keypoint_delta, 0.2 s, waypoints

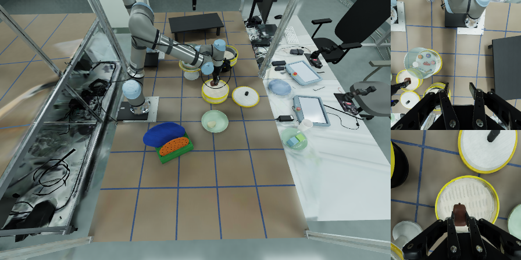R 148 891 944, 1 100 0, 21 0 -98, 31. L -15 560 1377, -1 100 0, -7 0 100, 57. Camera 998, -1 87 49, 100 1 0

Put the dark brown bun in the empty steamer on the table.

R499503506501500496499500504 L500500500500500496500500504
